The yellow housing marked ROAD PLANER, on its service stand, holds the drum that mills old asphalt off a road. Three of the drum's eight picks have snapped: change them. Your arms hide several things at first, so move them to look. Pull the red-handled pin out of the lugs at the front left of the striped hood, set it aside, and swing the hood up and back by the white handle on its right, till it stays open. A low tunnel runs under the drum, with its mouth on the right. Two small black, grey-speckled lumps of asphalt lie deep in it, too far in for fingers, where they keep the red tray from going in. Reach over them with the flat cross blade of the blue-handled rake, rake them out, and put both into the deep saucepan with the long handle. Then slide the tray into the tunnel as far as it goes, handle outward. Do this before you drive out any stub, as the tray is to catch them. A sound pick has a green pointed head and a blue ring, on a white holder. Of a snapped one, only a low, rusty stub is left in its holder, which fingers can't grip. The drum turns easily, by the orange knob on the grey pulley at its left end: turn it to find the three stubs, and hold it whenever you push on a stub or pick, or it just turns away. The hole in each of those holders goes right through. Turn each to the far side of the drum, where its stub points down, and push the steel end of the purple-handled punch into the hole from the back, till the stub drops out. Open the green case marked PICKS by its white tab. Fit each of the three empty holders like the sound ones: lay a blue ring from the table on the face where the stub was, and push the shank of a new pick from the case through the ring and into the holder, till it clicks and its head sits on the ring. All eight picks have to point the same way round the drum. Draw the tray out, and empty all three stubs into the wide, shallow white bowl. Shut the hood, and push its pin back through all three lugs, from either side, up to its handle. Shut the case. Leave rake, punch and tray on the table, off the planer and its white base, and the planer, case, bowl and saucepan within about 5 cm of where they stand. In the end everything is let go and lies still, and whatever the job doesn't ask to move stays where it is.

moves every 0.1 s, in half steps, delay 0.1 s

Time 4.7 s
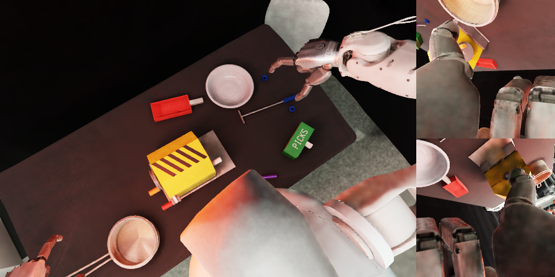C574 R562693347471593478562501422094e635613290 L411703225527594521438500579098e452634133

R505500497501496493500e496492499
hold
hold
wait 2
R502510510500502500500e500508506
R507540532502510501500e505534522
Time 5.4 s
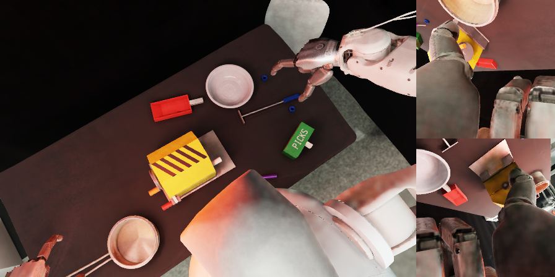C574 R563694348474594478563500422094e634614291 L411703225527594521438500579098e452634133

R516582553502518501500e509566536
R527616562500526500500e511592540
R541642558498532499500e511610533
R553654542497534497500e512616520
R559650523497534495500e509606505
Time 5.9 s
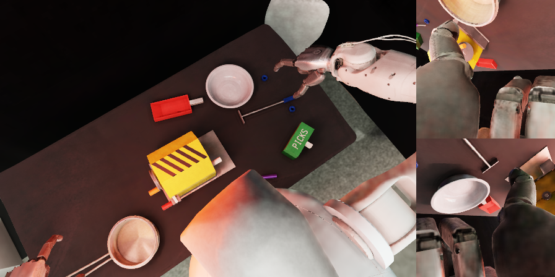C574 R573726363471595486541499409094e636633298 L411703225527594521438500579098e452634133

R555624507497528495500e507584495
R531572503498516499500e504550495
R515530497498506499500e503522497
R504508498
hold
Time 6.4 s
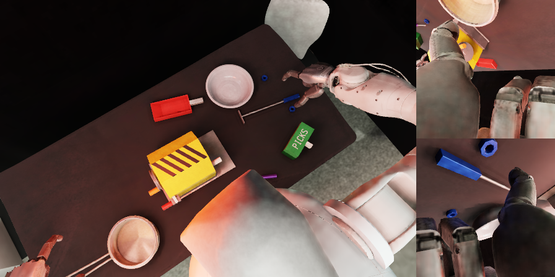C574 R581744364472595489528497404094e637648298 L411703225527594521438500579098e452634133

hold
hold
hold
R498510499500502500460
R498520499500500500460
R497524497500500500460
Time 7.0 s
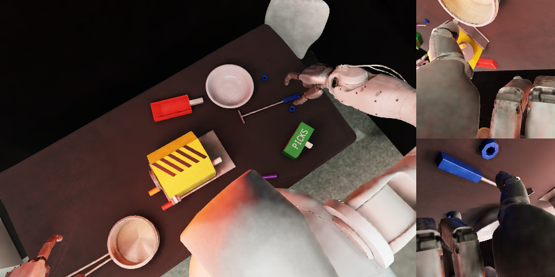C574 R581746363472595489528497404052e637650297 L411703225527594521438500579098e452634133

R497524497500500500472
R498522499500500500489
R497522497
R497514497
R498512499
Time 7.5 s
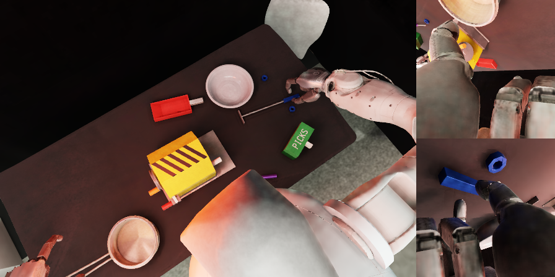C574 R581752363472595489528497404023e637656297 L411703225527594521438500579098e452634133

R500516500
R498512499
R498510499
R498512499
R498510499
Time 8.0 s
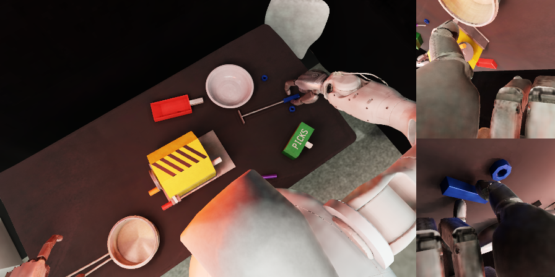C574 R581755363472595489528497404023e637659296 L411703225527594521438500579098e452634133

R500506500500500500476
R501504498500500500476
R501500498500500500489
R501500498500500500489
R500502500500500500489
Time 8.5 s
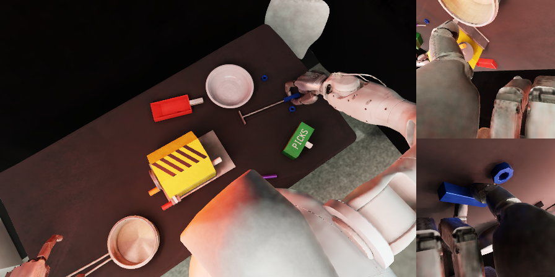C574 R581756363472595489528497404012e637659296 L411703225527594521438500579098e452634133

R498490499
R500476497
R502482501
R500482503
R500476500
R502482501
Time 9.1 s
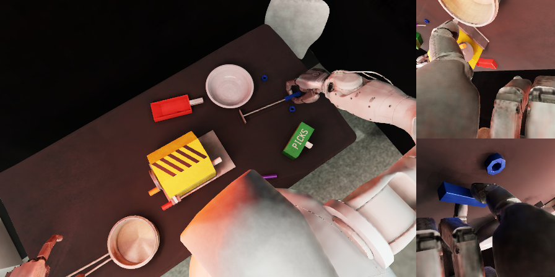C574 R581750363472595489528497404012e637655297 L411703225527594521438500579098e452634133

R499494502
hold
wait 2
R493484489503496500490e502478501
R474456463507488501490e502434507
R468454455504486501490e497428510
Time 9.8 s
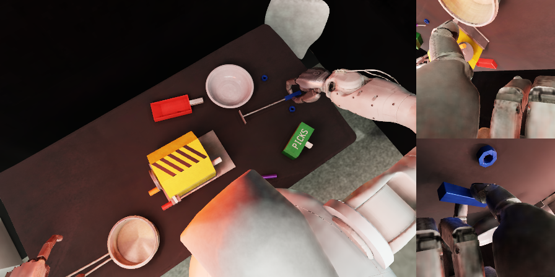C574 R577746358472595490532499405012e638650297 L411703225527594521438500579098e452634133

R485476480503494500490e496466505
R500496497
R500502500
hold
hold
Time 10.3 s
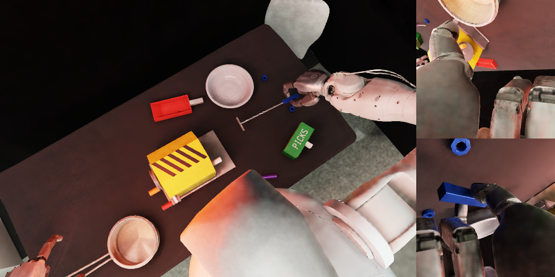C574 R575743356472596490535500406012e637645298 L411703225527594521438500579098e452634133

R483508486497498500490e501512498
R442530448492494501490e502542494
R400546414489490501490e506576484
R391540400492490501490e507596470
R403520416e508592457
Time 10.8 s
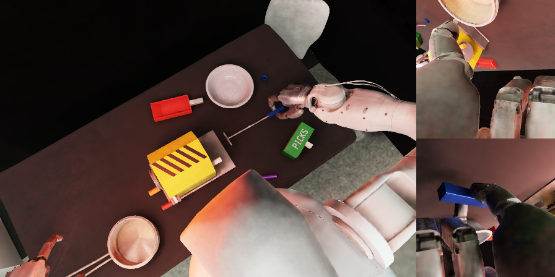C574 R557750340473595483541495409012e638655295 L411703225527594521438500579098e452634133

R434506445503502500490e506576455
R463498472506504500490e503546469
R488498490e500516487
hold
hold
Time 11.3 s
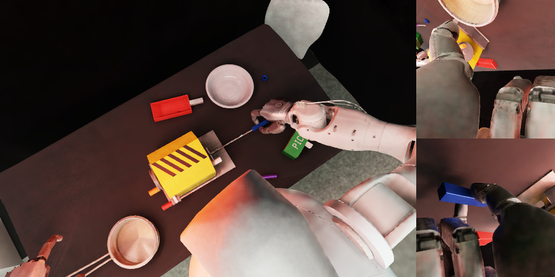C574 R548750333473595486539497408012e639668288 L411703225527594521438500579098e452634133

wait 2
R491500492
R480498486
R476498485
R486500491
R486500491
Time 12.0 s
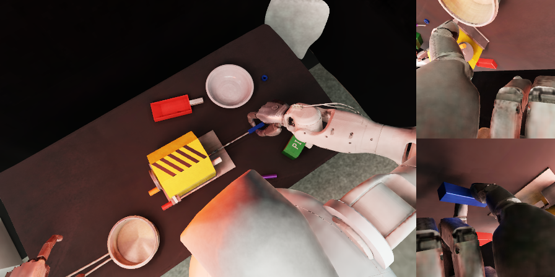C574 R544750330473595486539497408012e638671287 L411703225527594521438500579098e452634133

R479500488
R475500487
R481500489
R481498489
R478500486
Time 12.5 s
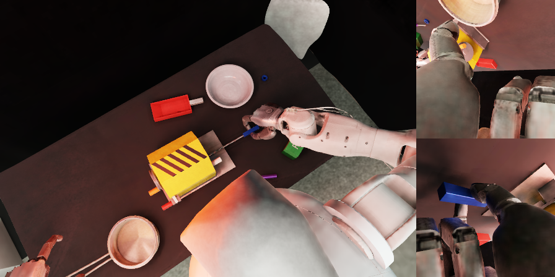C574 R539750327474595486539497408012e637675287 L411703225527594521438500579098e452634133

R476500488
R482500490
R482500490
R478500486
R476498485
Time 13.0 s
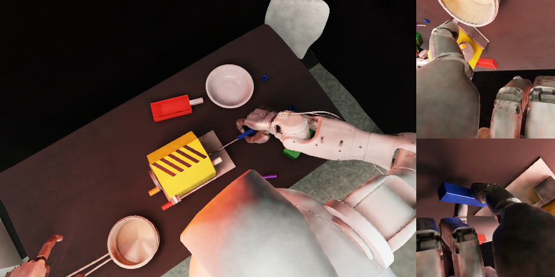C574 R533750324474595486539497408012e635679286 L411703225527594521438500579098e452634133

R482498490
R482500490
R478500486
R475500487
R481500489
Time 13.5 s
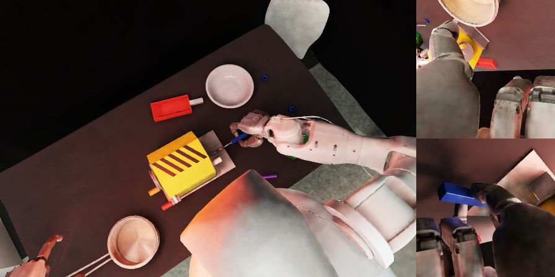C574 R528750321474595486539497408012e632684285 L411703225527594521438500579098e452634133

R481500489e487524487
R478500486e484528484
R476500485
R482498490
R481498489
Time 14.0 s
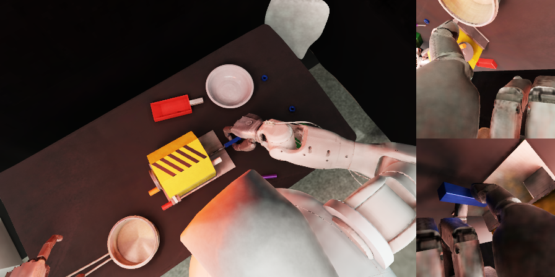C574 R522750317473595486539497408012e628689282 L411703225527594521438500579098e452634133

R478500486
R475500487e480530480
R482500490e484528479
R482500487
R478500486
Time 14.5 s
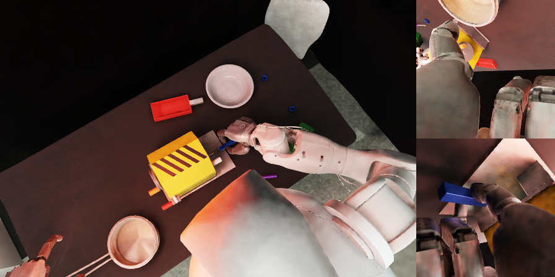C574 R517750314474595486539497408012e624695280 L411703225527594521438500579098e452634133

R475500487
R484500491
R482500490e484520484
R478500486e479524482
R485500490
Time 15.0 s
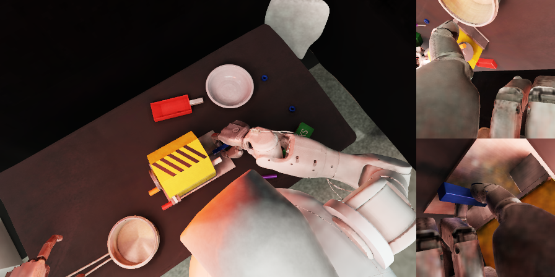C574 R511750311473595486539497408012e620699278 L411703225527594521438500579098e452634133

R490500494
R485500490
R490512494
R496524499
R498518499
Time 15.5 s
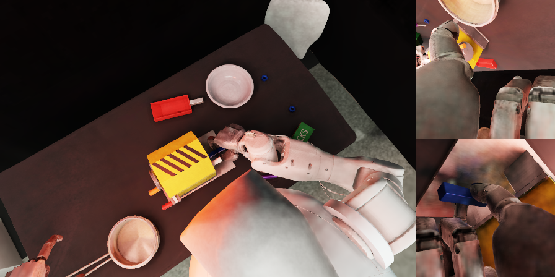C574 R509753310474595486539497408012e618701277 L411703225527594521438500579098e452634133

R509506505
R521500512
R524500515
R514500509
R514500509
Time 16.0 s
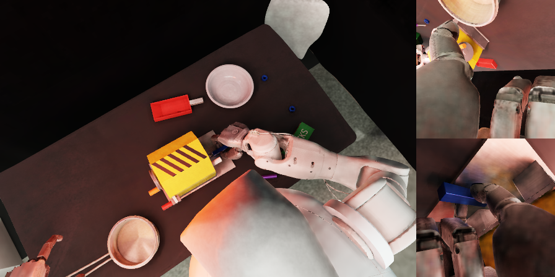C574 R513754312474595486539497408012e621699277 L411703225527594521438500579098e452634133

R521500512
R524500515
R516500509
R515500507
R519498511
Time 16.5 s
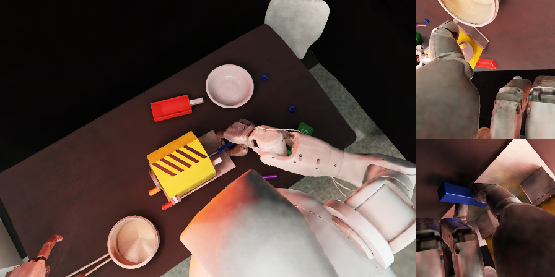C574 R518754315474595486539497408012e624696278 L411703225527594521438500579098e452634133

R524500515
R515500510
R515500510
R521500512
R525500513
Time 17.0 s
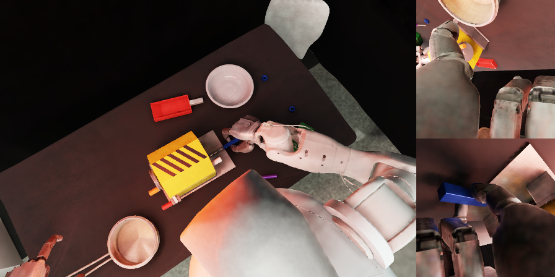C574 R523753318473595486540497408012e627693278 L411703225527594521438500579098e452634133

R516500509
R515500510
R521500512
R522502514
R515502510
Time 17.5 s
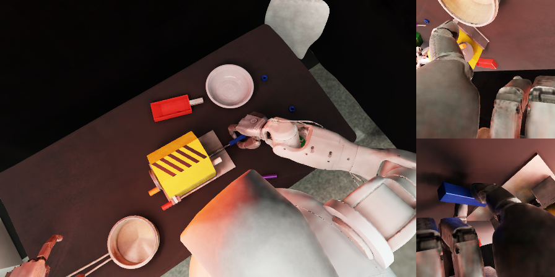C574 R529754321473595486540497408012e631689279 L411703225527594521438500579098e452634133

R516500509
R521500512
R524500515
R516500509
R516500509
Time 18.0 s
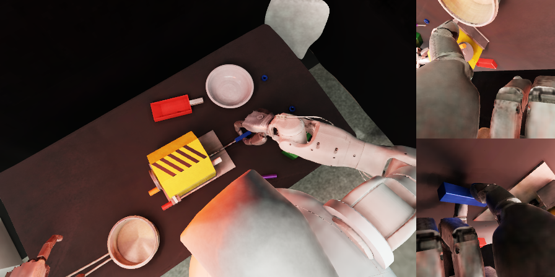C574 R534754324474595486539497408012e633686280 L411703225527594521438500579098e452634133

R521500512
R522500514
R515500510
R515500510
R521500512
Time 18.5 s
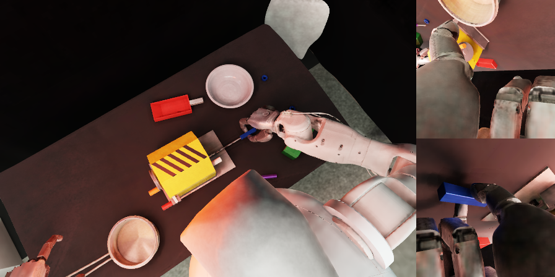C574 R539753327473595486540497408012e635683280 L411703225527594521438500579098e452634133

R524500515
R516500509
R516500509
R521500512
R522500514
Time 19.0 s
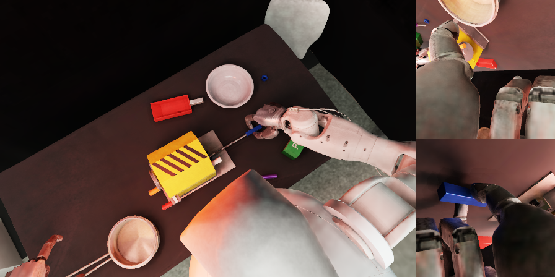C574 R544753330473595486540497408012e637679280 L411703225527594521438500579098e452634133

R515500510
R515500510
R521500512
R521500512
R516500509
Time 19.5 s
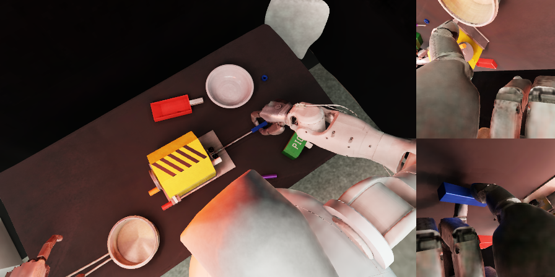C574 R549753333473595486540497408012e639676281 L411703225527594521438500579098e452634133

R514500509
R515500510
R515500510
R514500509
R512500507
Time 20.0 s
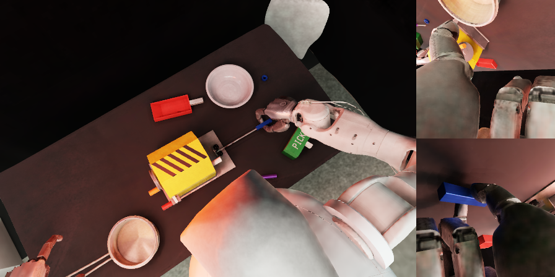C574 R553753336474595486540497408012e640674281 L411703225527594521438500579098e452634133

R509500505
R502488501
R498476499
R497474497
R497476497
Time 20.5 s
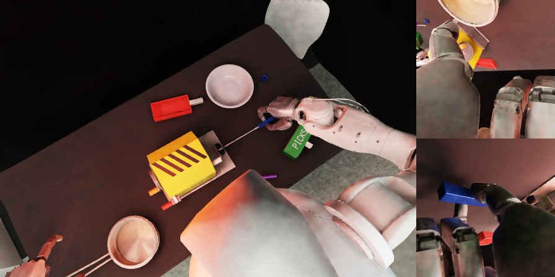C574 R554749336473595486539497408012e641672282 L411703225527594521438500579098e452634133

R498486499
hold
hold
hold
R506496521500504500490e497506500
R514488558500512500490e490518502
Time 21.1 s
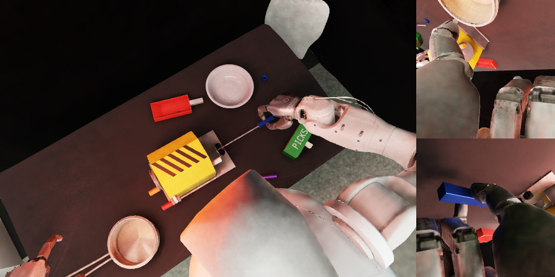C574 R554747338474595486538497408012e641671282 L411703225527594521438500579098e452634133

R514486564499514502490e489520504
R506492531500506503490e493510502
R499498504
hold
hold
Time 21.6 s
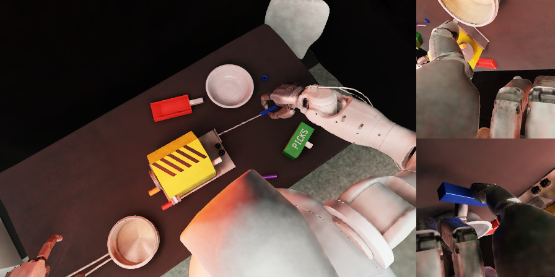C574 R556746346472595487533497406012e639673283 L411703225527594521438500579098e452634133

hold
R507508519500502500490e495504506
R523520553500504500490e483512520
R532524577500506500490e476514529
R527516562e479510525
R509504526e491504511
R500500506
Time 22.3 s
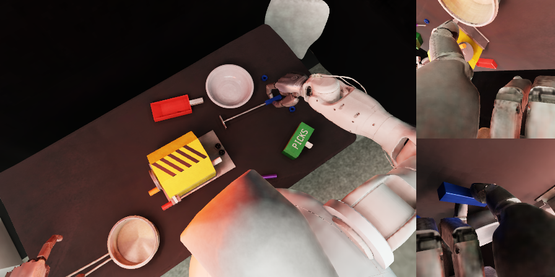C574 R562750359472595488530497405012e636675287 L411703225527594521438500579098e452634133

R500500500
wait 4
R500510500
R500520500
R497514500
R497512500
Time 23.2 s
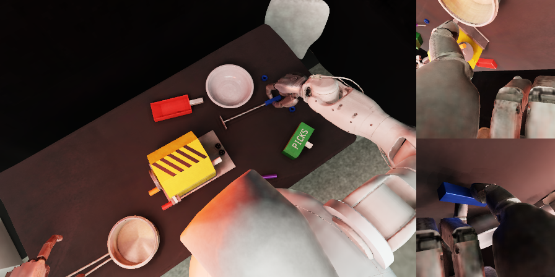C574 R562753359472595488530497405012e635677287 L411703225527594521438500579098e452634133

R500516500
R500516500
R500508500500502500518
R500502500500502500518
R500502500500500500513
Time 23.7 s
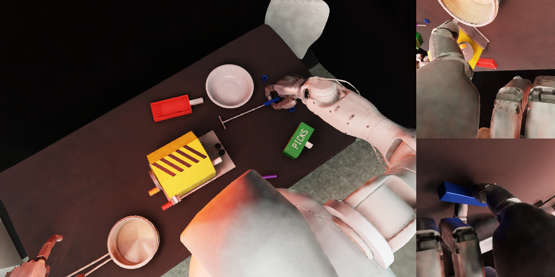C574 R562755359471595489529497404024e634679287 L411703225527594521438500579098e452634133

hold
hold
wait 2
R500492500
R500482500
R503478500500500497505
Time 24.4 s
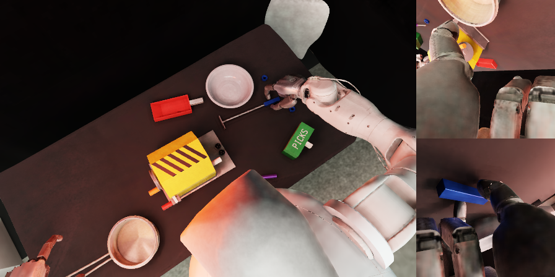C574 R561753359471595489529497404025e635678287 L411703225527594521438500579098e452634133

R503478500500500497505
R502478501500500500505
R501478498
R501488498
hold
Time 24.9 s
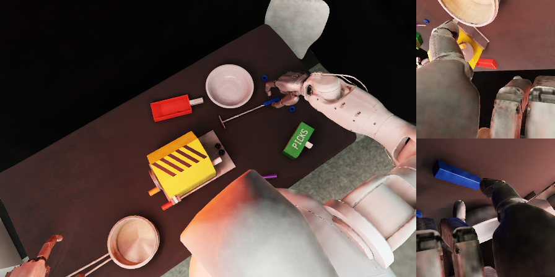C574 R562748359472595489530498405032e637674288 L411703225527594521438500579098e452634133

hold
hold
R485494490500492500500e499494507
R451478464507468501500e499474523
R428462434512442502500e498450537
R439462415512432502500e498438540
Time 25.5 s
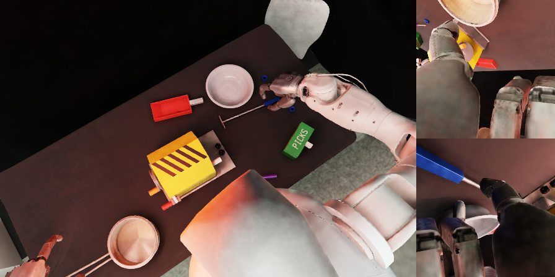C574 R552744350474596486552501415032e637669291 L411703225527594521438500579098e452634133

R464470415508440499500e500440531
R486482442504462498500e500458518
R498492480503486500500e500484506
hold
hold
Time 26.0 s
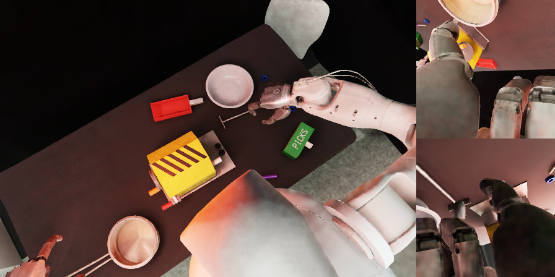C574 R548740338479596483575504434032e636660296 L411703225527594521438500579098e452634133

hold
hold
R495504493e497506500
R477516478497494497500e490520502
R454526456494486498500e479538509
R431528442496480499500e467548514
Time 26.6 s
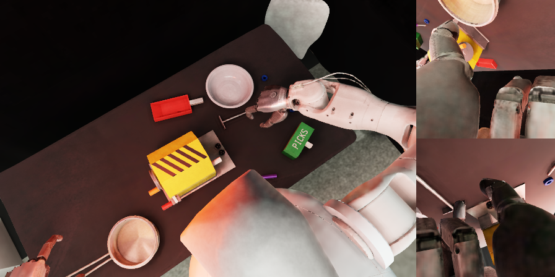C574 R543743333481596480578502438032e633664298 L411703225527594521438500579098e452634133

R414526431498472496500e455552522
R404518425501468496500e444548529
R406512426505466497500e439538532
R419506437508468496500e439528532
R438500453508474496500e450518526
